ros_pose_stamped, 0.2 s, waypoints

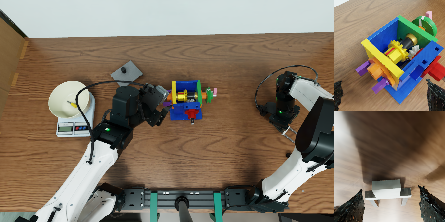R 281 -414 22, -32 -36 -88, 73 -68 2, 51. L 324 78 194, 61 -55 -58, -68 -73 -3, 70. Camera 68 33 799, 34 4 -94, 0 -100 -4
right_pose: {position: {x: 0.2808, y: -0.4142, z: 0.0222}, orientation: {x: 0.890, y: 0.383, z: -0.225, w: 0.105}}
right_gripper: {position: 0.0507}
left_pose: {position: {x: 0.3241, y: 0.0782, z: 0.1939}, orientation: {x: 0.823, y: -0.332, z: 0.433, w: 0.158}}
left_gripper: {position: 0.0697}

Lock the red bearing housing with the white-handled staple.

right_pose: {position: {x: 0.2761, y: -0.4144, z: 0.0172}, orientation: {x: 0.886, y: 0.387, z: -0.234, w: 0.099}}
right_gripper: {position: 0.0497}
left_pose: {position: {x: 0.3241, y: 0.0706, z: 0.2194}, orientation: {x: 0.733, y: -0.495, z: 0.377, w: 0.275}}
left_gripper: {position: 0.0702}
